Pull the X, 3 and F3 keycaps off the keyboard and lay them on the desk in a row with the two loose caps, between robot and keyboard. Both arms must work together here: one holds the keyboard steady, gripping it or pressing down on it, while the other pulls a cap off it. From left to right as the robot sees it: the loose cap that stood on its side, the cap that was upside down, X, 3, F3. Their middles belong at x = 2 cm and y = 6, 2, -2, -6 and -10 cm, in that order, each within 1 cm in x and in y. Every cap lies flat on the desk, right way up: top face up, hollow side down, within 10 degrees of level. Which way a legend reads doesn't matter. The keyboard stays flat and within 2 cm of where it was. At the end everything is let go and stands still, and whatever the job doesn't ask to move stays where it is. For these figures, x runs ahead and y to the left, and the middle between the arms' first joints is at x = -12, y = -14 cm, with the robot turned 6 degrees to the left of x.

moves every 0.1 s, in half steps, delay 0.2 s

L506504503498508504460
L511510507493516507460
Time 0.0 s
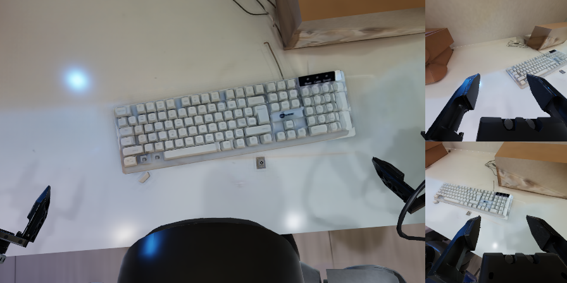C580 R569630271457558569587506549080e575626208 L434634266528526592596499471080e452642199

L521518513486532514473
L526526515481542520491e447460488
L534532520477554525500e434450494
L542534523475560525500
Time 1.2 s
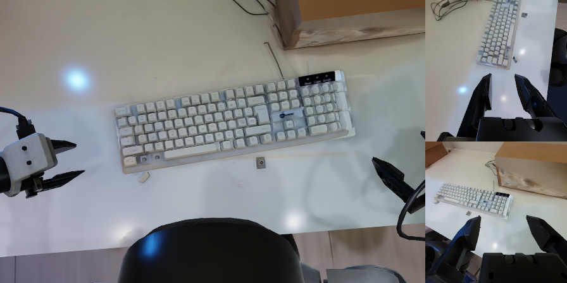C580 R569630271457558569587506549080e575626208 L452651272564572526533504406038e426620213

L533542490509562539500e491458541
L537538490514566538500
L540536487514566536500
L536536486516566538500
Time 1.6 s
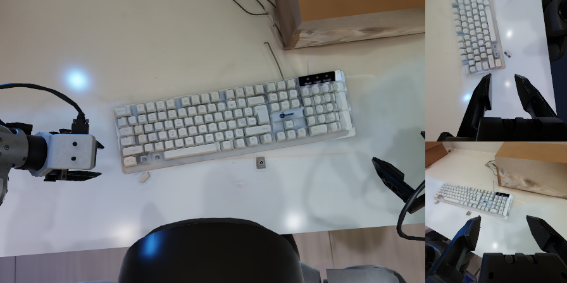C580 R569630271457558569587506549080e575626208 L458658270553585501494506400038e423614224

L535536480513564540500e507504543
L534534484515564540500e510506548
L528532483514558538500
L526532485512552534500
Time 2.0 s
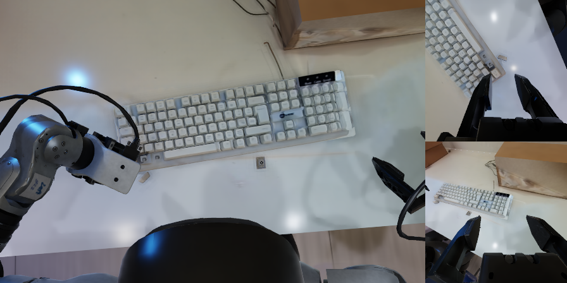C580 R569630271457558569587506549080e575626208 L463664268535594493458509410038e424615230

L517522490511540527500
L512514497510530521500e510500531
L503504504509516513500e504488521
L502500504505508505500
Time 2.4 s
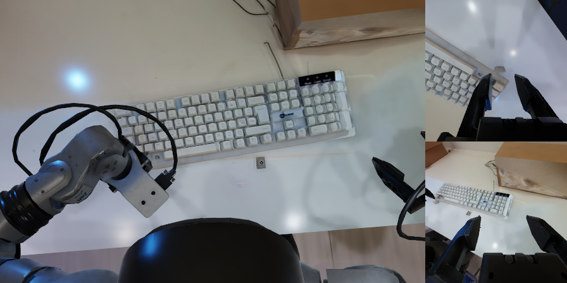C580 R569630271457558569587506549080e575626208 L468669264513599490429502429038e427619238

L500498504
L499494510
L499494510
L501494510
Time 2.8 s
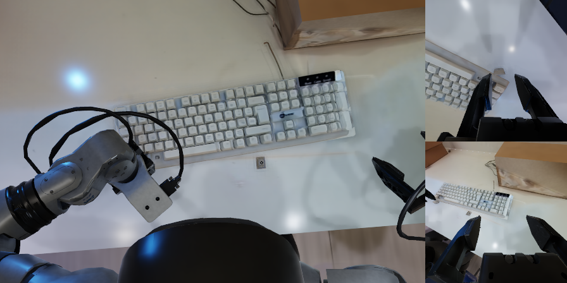C580 R569630271457558569587506549080e575626208 L468671263507599491424499435038e428618240

L501494510
L499496508
L500498504
hold
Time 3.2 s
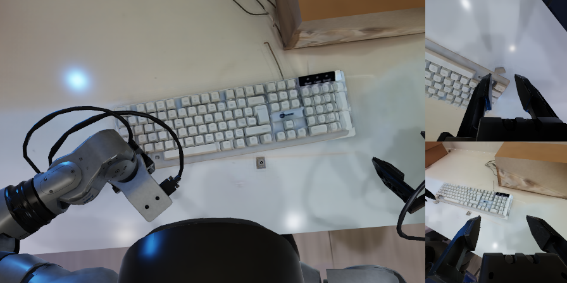C580 R569630271457558569587506549080e575626208 L468670264507599492424500435038e428617240

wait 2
L504506502
L507514505
L506514503
L502516500e501488510
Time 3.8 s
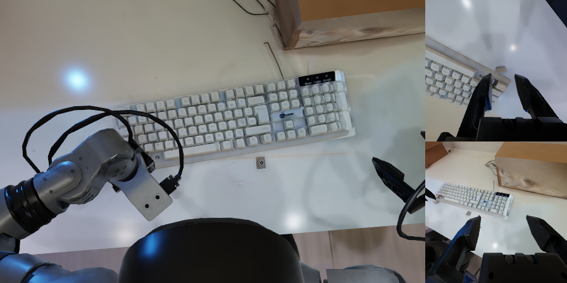C580 R569630271457558569587506549080e575626208 L468670265507600493424501435038e428617240

L500516498e499482510
L499516494
L501518488494498499500
L501516494
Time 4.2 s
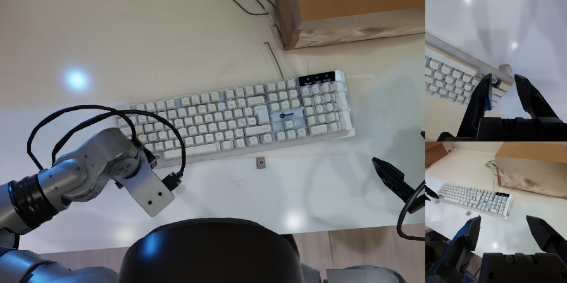C580 R569630271457558569587506549080e575626208 L468672267506600496424502435038e428616242

L500516496
L503512494e501494506
L500506496e501492506
L501504494498500500475
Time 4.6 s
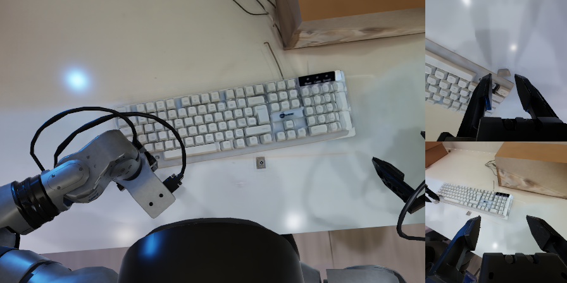C580 R569630271457558569587506549080e575626208 L469675266507600494424501434038e428617242

L503504490496502500475
L503502492496502500487
L503502494
L502500496
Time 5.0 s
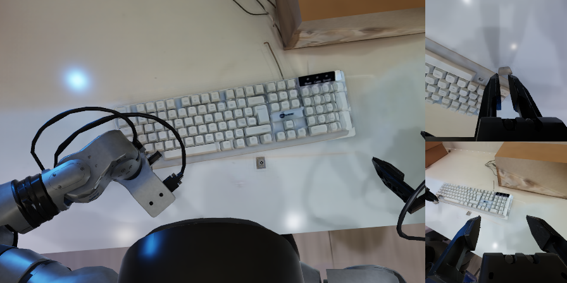C580 R569630271457558569587506549080e575626208 L468675266506600495425501434015e428616243

hold
hold
L500492500
L500486500
L500476500
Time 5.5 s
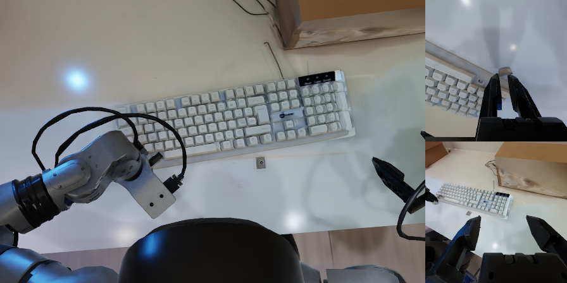C580 R569630271457558569587506549080e575626208 L468675265507600494424501435014e428616243

L500468502
L500474502
L498484502e497478506
L498494502e498482504
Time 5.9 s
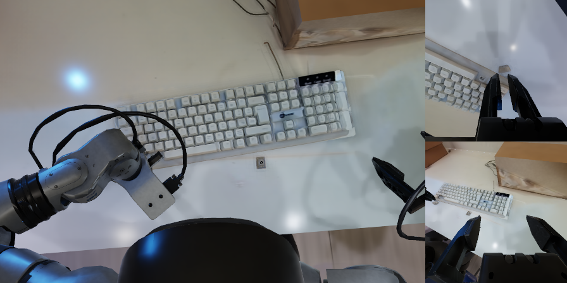C580 R569630271457558569587506549080e575626208 L469671265507600493424501435014e428614243

hold
L498504496
hold
hold
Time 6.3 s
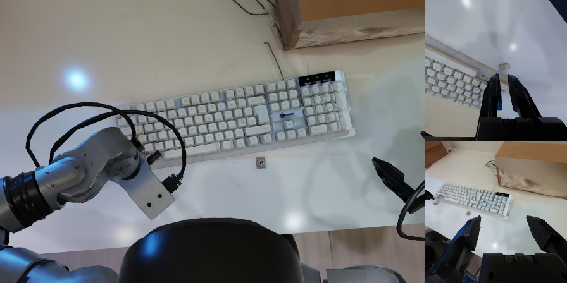C580 R569630271457558569587506549080e575626208 L469670265506600494424501435014e427612244

hold
L498500500503488504516
L498502496507478507516
L499504492511474509509
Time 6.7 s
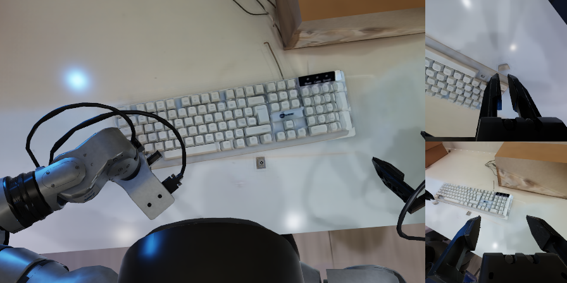C580 R569630271457558569587506549080e575626208 L469670265507600493424501435014e427612244

L499504492511474511500
L498506496509482509500
L498510498505492505500e503496510
L498512498e501490508
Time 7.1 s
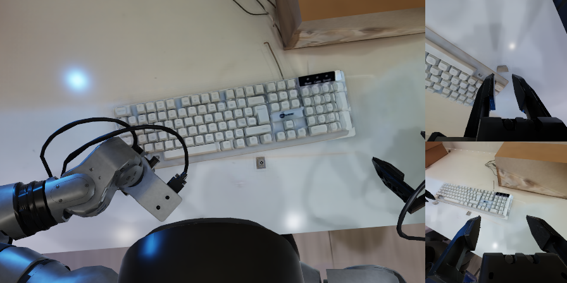C580 R569630271457558569587506549080e575626208 L469671264502600499435501424029e428613244

L500512496
L501514492
L500514496
L500514498
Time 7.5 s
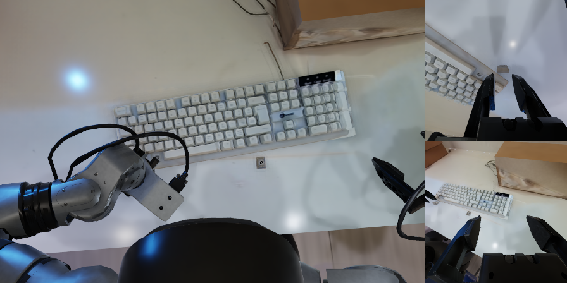C580 R569630271457558569587506549080e575626208 L468672264501600501436501423029e428613245

L500512498
L500512500
L500512502
L500514502e503496506
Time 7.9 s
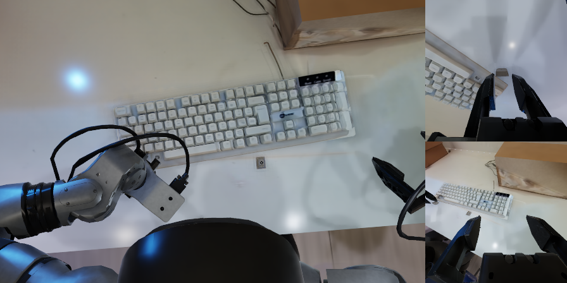C580 R569630271457558569587506549080e575626208 L468674264501600500437501422029e429614245

L500512500e503496506
L498508496
L498506496
L498504498
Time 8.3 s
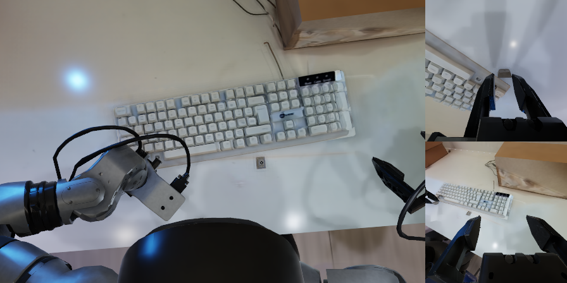C580 R569630271457558569587506549080e575626208 L468675265501600502436502423029e429613246

hold
hold
hold
hold
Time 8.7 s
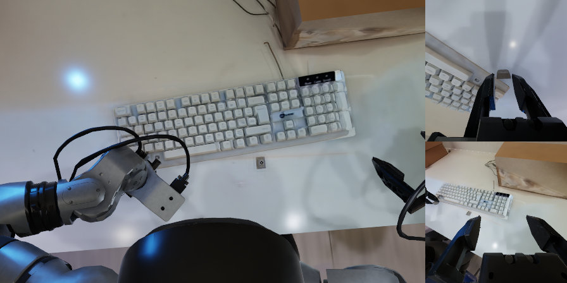C580 R569630271457558569587506549080e575626208 L468676264501600501436502423029e429613246

hold
hold
L500500500500500500484
L500500500500500500484
L500500500500500500491
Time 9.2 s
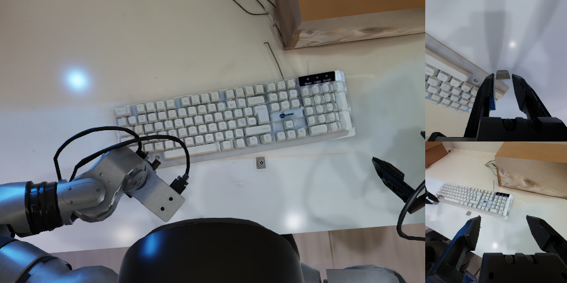C580 R569630271457558569587506549080e575626208 L468676264501600501436501423029e429613246

L500500500500500500493
L500500500500500500493
L500500500500500500493
L500492500
L500486500
L502474500
L502466500
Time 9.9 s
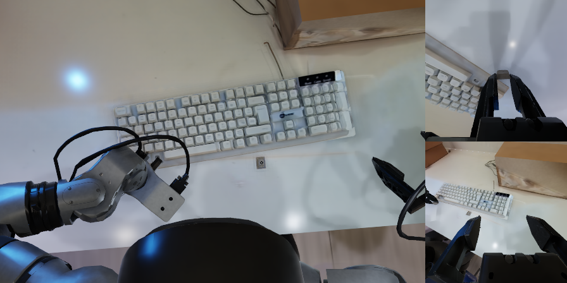C580 R569630271457558569587506549080e575626208 L468676264500600501436501423021e429613246

L502470500
L502482500
L502492500
L500496502
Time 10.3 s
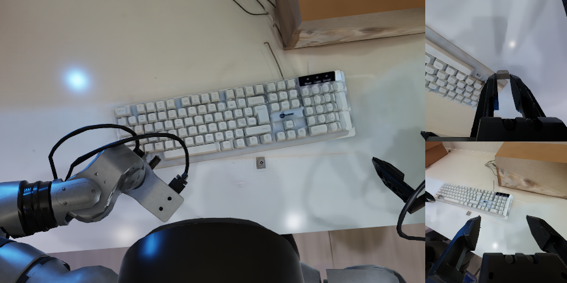C580 R569630271457558569587506549080e575626208 L468672264500600501436501423021e428611246

L500496502
L500496502
L500496502
L502496502
hold
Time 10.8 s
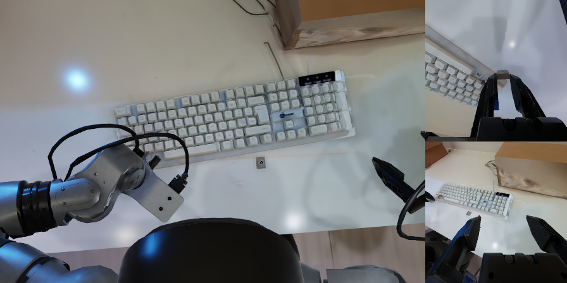C580 R569630271457558569587506549080e575626208 L468671264501600501436501423021e428611246

hold
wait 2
L498498500497494494490
L494494499493490489490
L488492499488480478490
